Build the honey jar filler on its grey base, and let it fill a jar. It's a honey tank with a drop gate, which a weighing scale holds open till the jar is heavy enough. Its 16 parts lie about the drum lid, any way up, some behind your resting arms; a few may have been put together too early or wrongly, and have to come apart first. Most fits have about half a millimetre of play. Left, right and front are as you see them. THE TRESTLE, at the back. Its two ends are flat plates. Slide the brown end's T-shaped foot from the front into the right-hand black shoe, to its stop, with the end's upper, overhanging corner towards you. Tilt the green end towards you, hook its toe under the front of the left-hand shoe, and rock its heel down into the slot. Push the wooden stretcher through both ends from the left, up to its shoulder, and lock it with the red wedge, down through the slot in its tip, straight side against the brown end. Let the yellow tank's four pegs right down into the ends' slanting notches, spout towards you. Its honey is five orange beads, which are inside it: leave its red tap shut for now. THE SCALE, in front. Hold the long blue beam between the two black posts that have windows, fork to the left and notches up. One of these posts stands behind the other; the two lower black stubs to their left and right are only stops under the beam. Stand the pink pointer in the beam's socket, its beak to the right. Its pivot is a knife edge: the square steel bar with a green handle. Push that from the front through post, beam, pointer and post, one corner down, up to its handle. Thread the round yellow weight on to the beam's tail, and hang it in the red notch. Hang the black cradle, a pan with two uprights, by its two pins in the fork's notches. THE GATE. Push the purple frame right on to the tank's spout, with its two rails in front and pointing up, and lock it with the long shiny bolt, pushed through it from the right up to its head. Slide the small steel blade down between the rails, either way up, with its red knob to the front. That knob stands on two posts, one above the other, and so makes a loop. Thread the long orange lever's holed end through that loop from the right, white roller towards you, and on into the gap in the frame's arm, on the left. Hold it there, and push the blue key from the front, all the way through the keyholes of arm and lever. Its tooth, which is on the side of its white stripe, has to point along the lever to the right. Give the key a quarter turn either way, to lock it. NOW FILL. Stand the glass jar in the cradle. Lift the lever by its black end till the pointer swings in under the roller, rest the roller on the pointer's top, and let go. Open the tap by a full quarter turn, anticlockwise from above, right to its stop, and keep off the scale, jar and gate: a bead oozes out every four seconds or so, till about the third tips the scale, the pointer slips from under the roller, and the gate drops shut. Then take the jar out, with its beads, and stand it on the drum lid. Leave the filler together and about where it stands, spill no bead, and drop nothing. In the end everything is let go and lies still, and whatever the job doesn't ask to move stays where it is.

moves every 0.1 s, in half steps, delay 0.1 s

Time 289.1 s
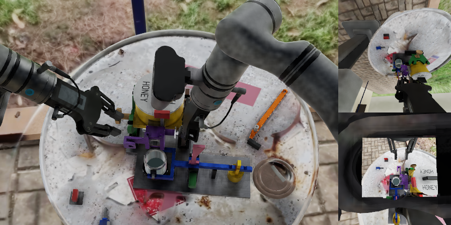C559 R503681346475597502506499600000e562610310 L474664342570571494508499600027e402607295

hold
R508488500 L489510489513514509500
R518474499 L479518477525526516500
R520464501 L466526470534540524500
R518460501 L458532467540550530500
R508474500 L453536461542558533500
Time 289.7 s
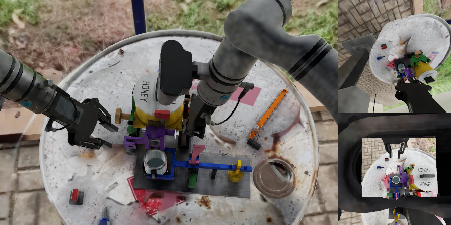C559 R506676346475597502506499600000e563608310 L470668337558581494534483593027e401604293

R504490500 L449538459542562535500
R502498500 L449536459536566536500
L449536459532570538500e496500494
L451536457524572539500e502506504
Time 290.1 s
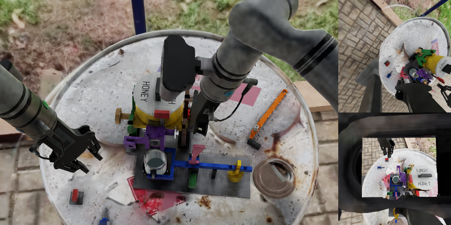C559 R507674346475597502506499600000e564606309 L458677326529596498582476552027e398600290

L453538455518572537500
L459540460514566533500
L466542466510558531500
L479544479505536520500
